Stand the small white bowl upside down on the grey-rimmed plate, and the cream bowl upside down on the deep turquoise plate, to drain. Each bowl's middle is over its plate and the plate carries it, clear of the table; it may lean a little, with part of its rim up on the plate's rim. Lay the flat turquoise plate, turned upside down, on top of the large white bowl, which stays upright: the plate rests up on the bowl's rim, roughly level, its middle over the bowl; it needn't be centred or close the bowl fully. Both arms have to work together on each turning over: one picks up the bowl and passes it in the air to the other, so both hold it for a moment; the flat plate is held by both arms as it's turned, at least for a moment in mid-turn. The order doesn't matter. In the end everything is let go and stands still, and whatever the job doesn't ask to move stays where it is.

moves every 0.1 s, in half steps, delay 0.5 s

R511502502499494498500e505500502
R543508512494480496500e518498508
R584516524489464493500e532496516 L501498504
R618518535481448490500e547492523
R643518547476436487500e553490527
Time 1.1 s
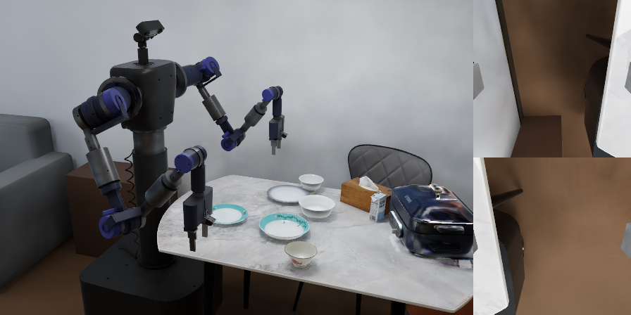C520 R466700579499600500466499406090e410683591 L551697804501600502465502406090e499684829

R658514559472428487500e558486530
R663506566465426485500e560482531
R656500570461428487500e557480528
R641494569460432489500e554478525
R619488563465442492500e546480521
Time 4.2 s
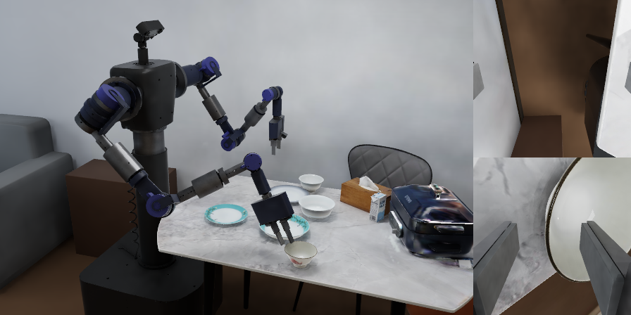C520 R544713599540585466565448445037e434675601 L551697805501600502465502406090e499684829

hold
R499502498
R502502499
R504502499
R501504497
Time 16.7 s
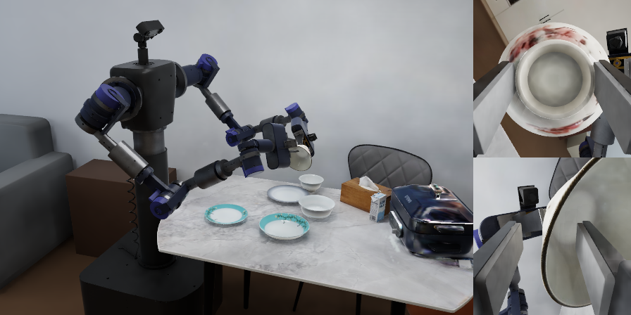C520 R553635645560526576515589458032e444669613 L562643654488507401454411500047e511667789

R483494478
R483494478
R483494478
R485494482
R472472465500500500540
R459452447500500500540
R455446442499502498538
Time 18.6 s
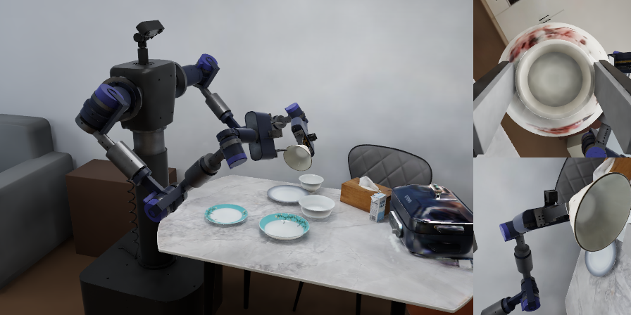C520 R538620626561525575515590458090e444665600 L562645653487508401452412499047e511665786

L482644520567538428490e487434426
L516600539560532433490e485440437
L534558541548524446490e486452452
L528524528529514468490e490472472
L510504511510504488490e497492491
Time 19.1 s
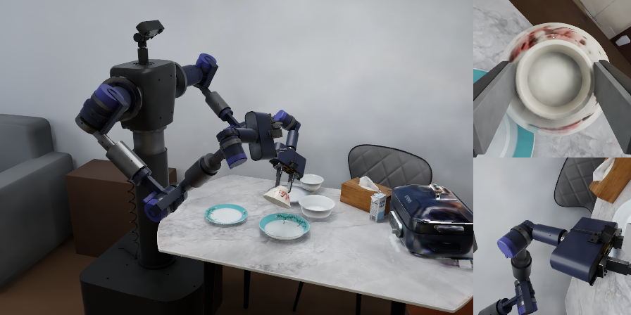C520 R538620626561525575515590458090e444665600 L539688641480567429412456484047e511654772

hold
hold
hold
hold
L504508499
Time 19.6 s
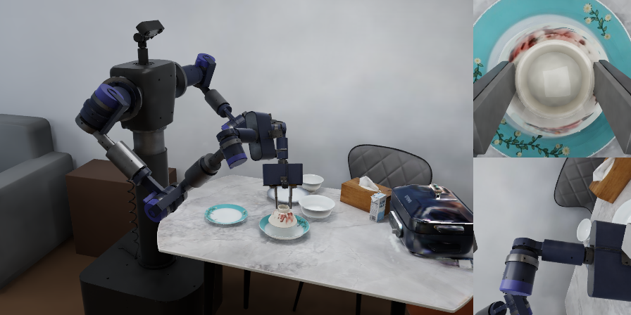C520 R538620626561525575515590458090e444665600 L545703649502592460400500493047e508643760

L504514499
L504520499
L503526497
L502516499e511494507
L500514500e514494510
L503522501
L503522501
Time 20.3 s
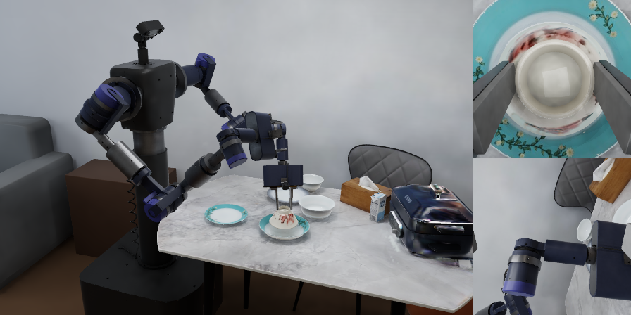C520 R538620626561525575515590458090e444665600 L546705649503592460400500493047e508642760

L500520500
L500516500
L500510500e508494505
L497506499500500500520e511494507
L500502500500500500520
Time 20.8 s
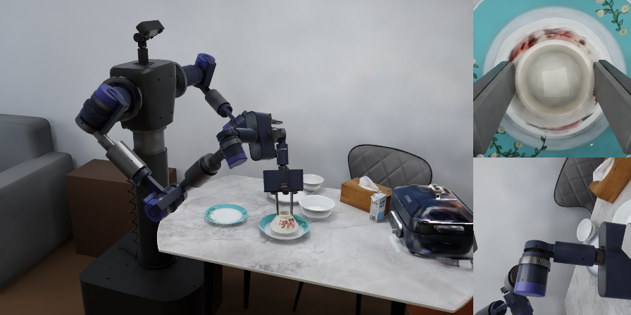C520 R538620626561525575515590458090e444665600 L546710648503592460400500493047e509641760

L503500501500500500513
hold
hold
hold
L500478500
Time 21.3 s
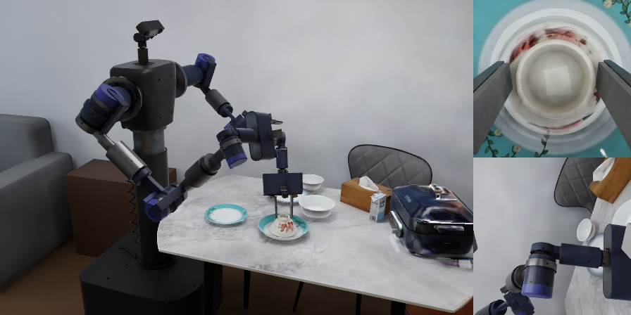C520 R538620626561525575515590458090e444665600 L545713648503591460400500494066e510641761

L500456500
L501438515500500500524
L498428530500500500524
L500438530500500500507
L502448523e534488528
L500472513e524488519
L504492505
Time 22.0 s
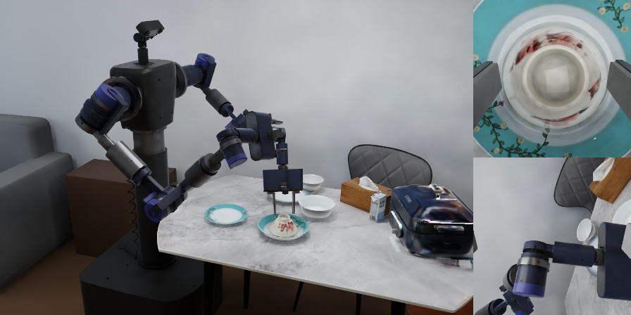C520 R538620626561525575515590458090e444665600 L545704649502592460400500494083e512640762

hold
hold
hold
L505506513501500497500e500508506
L517522547510498492500e503524520
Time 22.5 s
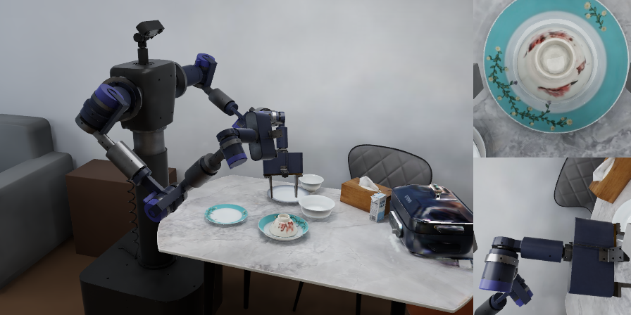C520 R538620626561525575515590458090e444665600 L545693654503591459400500494090e519640769

L535542589519496487500e503540537
L550552629525492482500e504556556
L560554663530486478500e500568570
L566544685531480476500e496572582
L563530699533476473500e492570588
L556516703530474472500e487566590
L544502693526472473500e483560587
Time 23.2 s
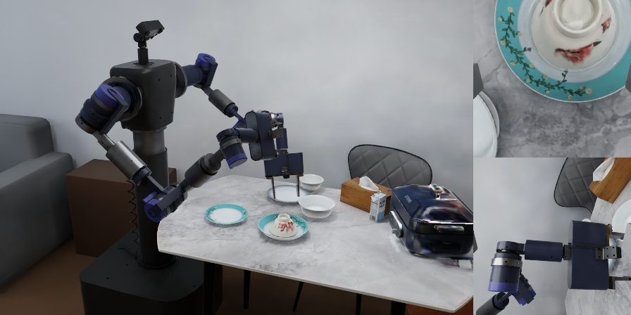C520 R538620626561525575515590458090e444665600 L552700672513595472401511491090e519647777

L529492671521474477500e484546576
L516488629515480484500e485532559
L507494576509488490500e491518533
L502498529505496496500e496506512
L500500506
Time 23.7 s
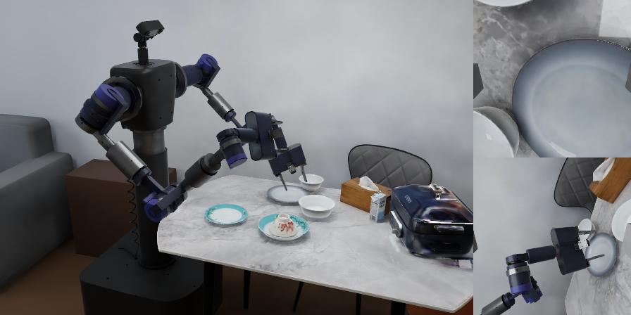C520 R538620626561525575515590458090e444665600 L568706724540592505411539476090e517664797

hold
hold
hold
L504506505500500500460
L507510508500500500460
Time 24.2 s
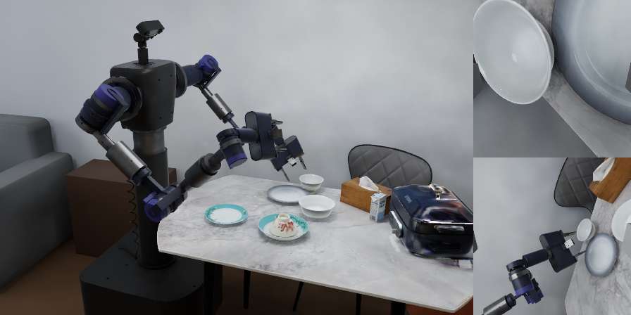C520 R538620626561525575515590458090e444665600 L570704742546587516418549471090e515670807

L510516511500500500465
L511520513500500500481
L508514510500500500494
L507514506
L510516505
L509514507
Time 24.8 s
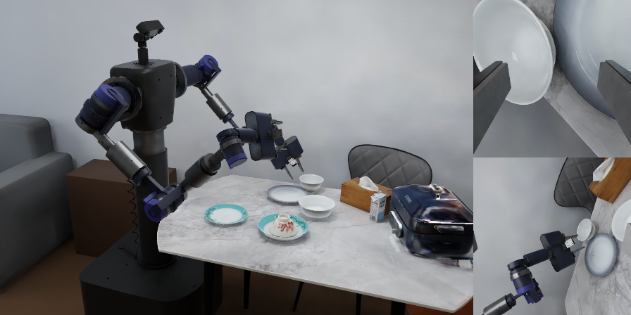C520 R538620626561525575515590458090e444665600 L572706743546587516418549471043e515670808

L508514505
L508514504
L505512502
L505510502
L505510502
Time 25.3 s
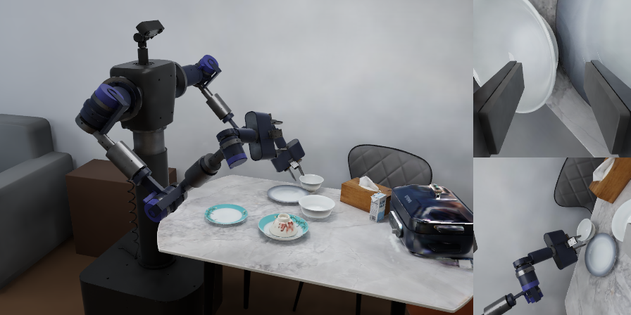C520 R538620626561525575515590458090e444665600 L574710745546587516418549471038e514671811

L505510502
L505508502
L504506500
L503506501
L503506501
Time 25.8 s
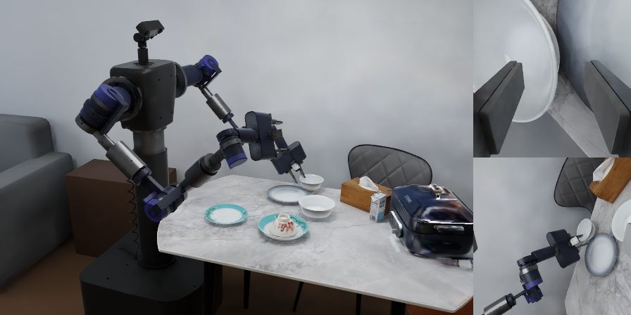C520 R538620626561525575515590458090e444665600 L576713746546587516418549471037e514671812

L503504501
L503504501
L503504501
L503504501
L503504501
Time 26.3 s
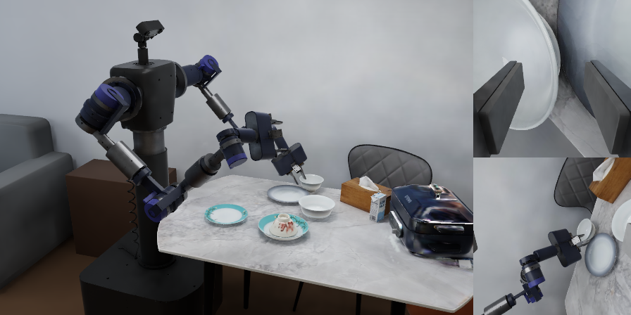C520 R538620626561525575515590458090e444665600 L577715747546587516418549471037e514671813

L503504501
L501504502
L501504502
L502504499
L502504499
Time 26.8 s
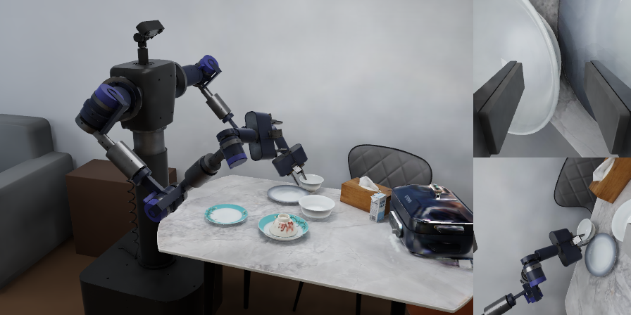C520 R538620626561525575515590458090e444665600 L577716747546587516418549471037e514672813

L503504501
L503504501
L503504501
hold
hold
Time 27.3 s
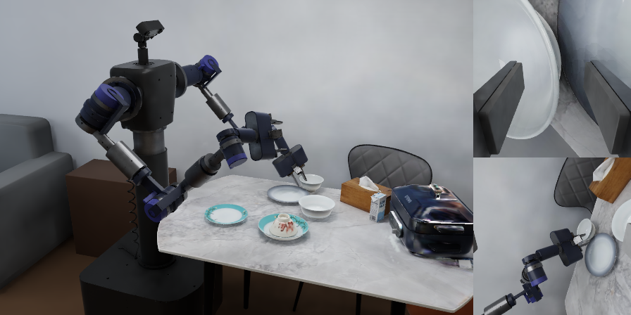C520 R538620626561525575515590458090e444665600 L578717747546587516418549471037e514672814

hold
hold
hold
L500500500500500500463
L500502500500500500463
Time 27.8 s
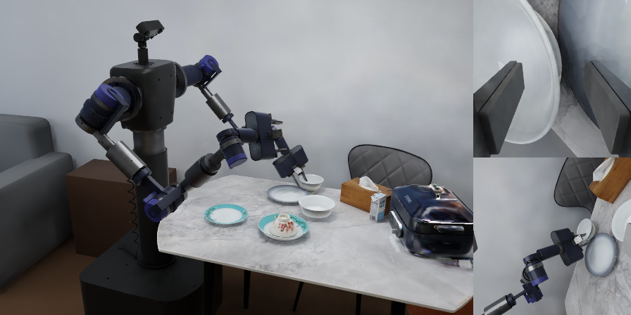C520 R538620626561525575515590458090e444665600 L578718747546587516418549471037e514672814

L500500500500500500482
L500500500500500500493
L500500500500498500493
L500500500500500500493
L500492500
L500482500
L500464500
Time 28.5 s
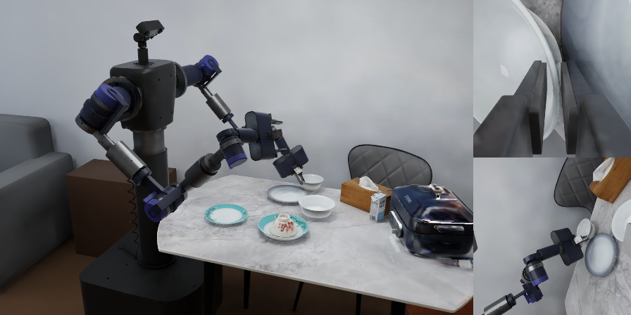C520 R538620626561525575515590458090e444665600 L579718747547587516418549471008e514672814

L500450500
L502440499
L502432499
L502458499
L502490499
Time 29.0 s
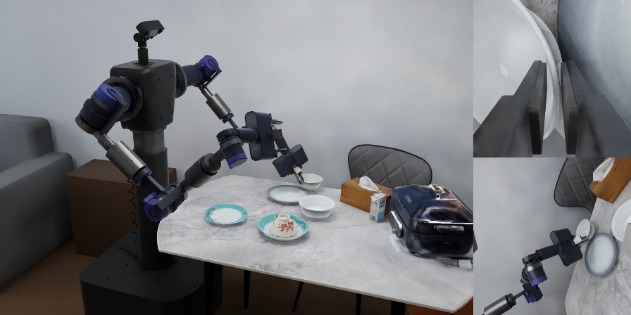C520 R538620626561525575515590458090e444665600 L578713747546587516417549471008e515670813

hold
hold
hold
L498498490494496502493e500500496
L492492467481490507493e497500486
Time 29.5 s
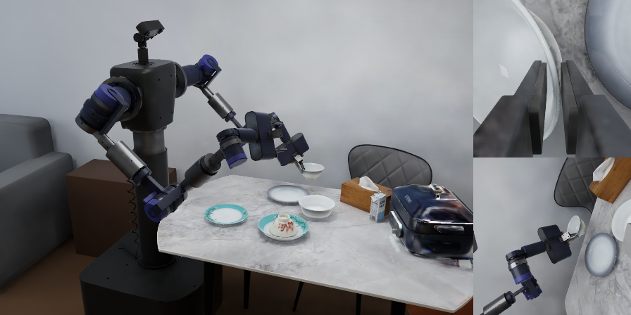C520 R538620626561525575515590458090e444665600 L578703747546587516418549471008e518668811

L482482434462484514493e494500479
L473468403447478519493e493500470
L464450381435472526493e490500461
L458426364428466535493e487500454
L454402357422464544493e485498448
L451378362420466549493e481498447
L452362375422468554493e479498448
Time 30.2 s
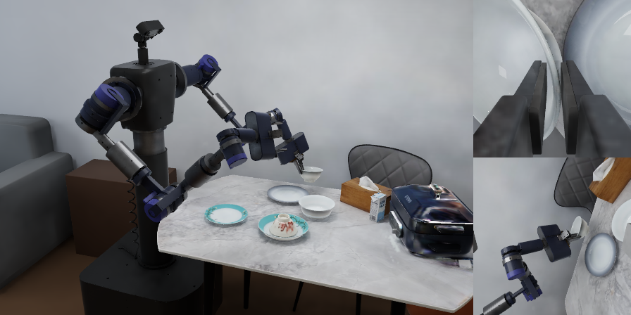C520 R538620626561525575515590458090e444665600 L575700735536593498419531450008e517668806

L455350391428472559493e478496446
L464346413434476558493e479494448
L471354438444482555493e480494456
L478376459453488547493e482494464
L487406477466492536493e486496473
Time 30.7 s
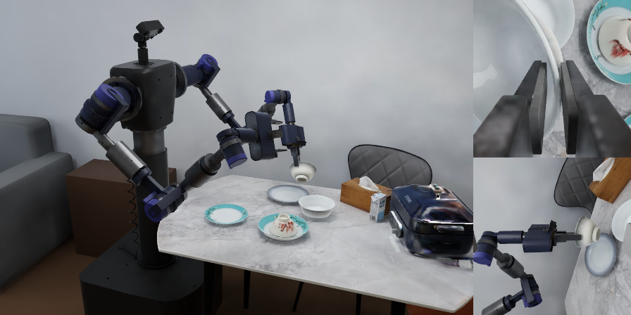C520 R538620626561525575515590458090e444665600 L562672698508579439446452430008e513667794

L492446490482496520493e492498484
L496480495494500507493e495500493
hold
hold
hold
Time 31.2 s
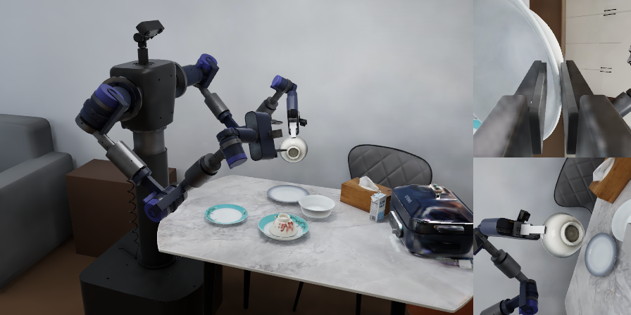C520 R538620626561525575515590458090e444665600 L556637683492541409491409460008e508666784

hold
R513512519505502507500e499506513
R548546567521508522500e494520553
R579582620535516538500e486534595
R580600654540518545500e478536615
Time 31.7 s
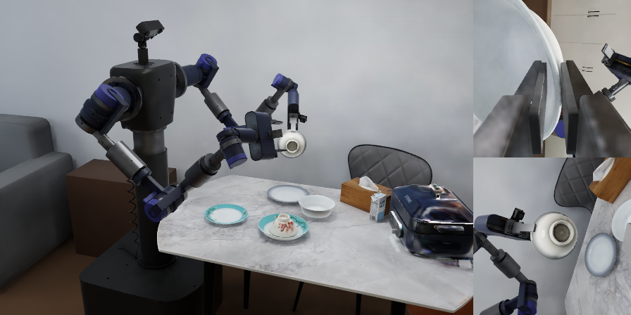C520 R538620626561525575515590458090e444666604 L555634682491538408494408462008e507666782

R564592649536514540500e476528607
R534560605522508526500e482516573
R510522543508504510500e491506529
R501504508
hold
hold
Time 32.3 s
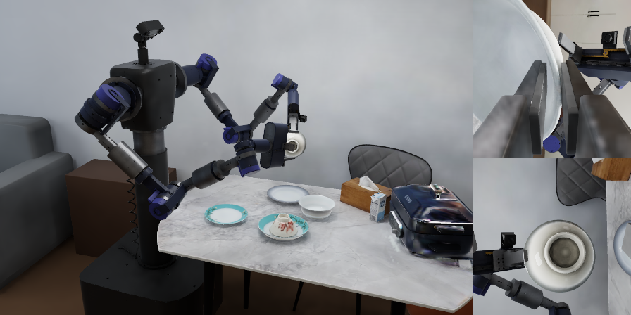C520 R556640655563523574480597487090e441671619 L555634682491538408494408462008e508666782

hold
R496502506500498500478
R492504512500498500478
R490504512500500500494
R489502510
R491502510498498501500
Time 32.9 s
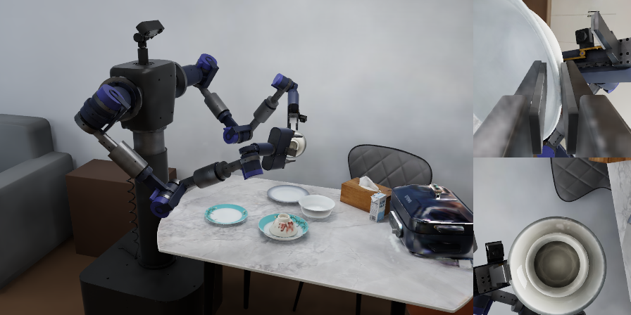C520 R557643661563523574475596490090e439673627 L555634682491538408494408462008e508666782

R494502507
R496502508
R497502510
R499502509
R499502509
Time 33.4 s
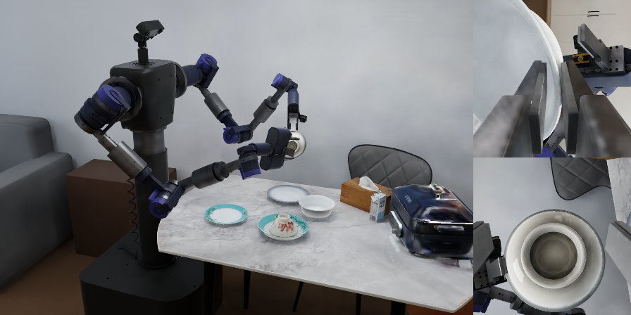C520 R555644663562524575475596490069e438674628 L555634682491538408494408462008e508666782

R499502509
R498502507
R500500504
R500500504
R500500504
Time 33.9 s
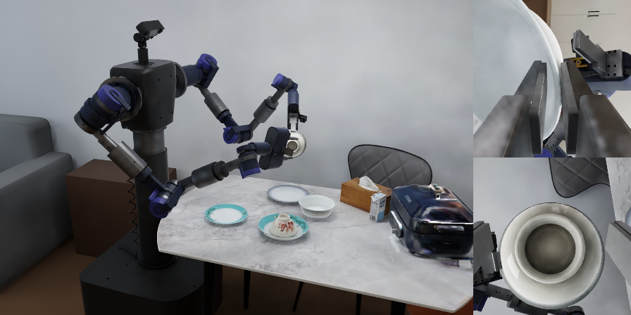C520 R554644666562524575475596489069e437675629 L555634682491538408494408462008e508666782

R500502504
R502502506
R502500506
R500500504
R500502504
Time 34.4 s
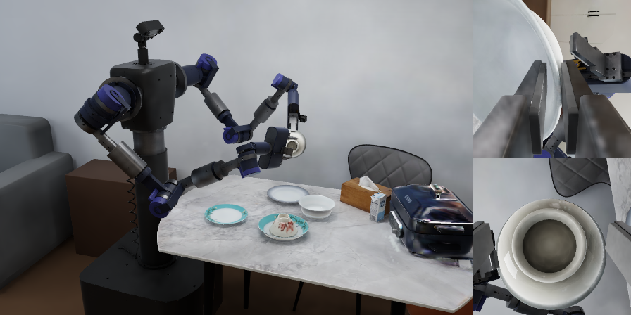C520 R554644667562524575475596489069e437675630 L555634682491538408494408462008e508666782

hold
R501500502
R501500504
R500502506
R500502506
